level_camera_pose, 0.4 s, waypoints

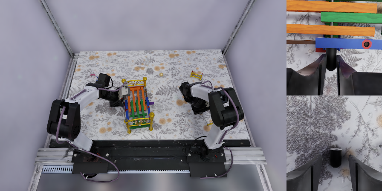R 334 928 443, 69 72 3, 4 1 -100, 40. L -140 883 467, 69 71 9, 13 0 -99, 15. Camera 949, -2 86 51, 100 2 0
R584732361569572503504501400040 L465721367569571509513500401015

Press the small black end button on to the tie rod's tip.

R583730361569572503504501400000 L465721367569572510513501401000
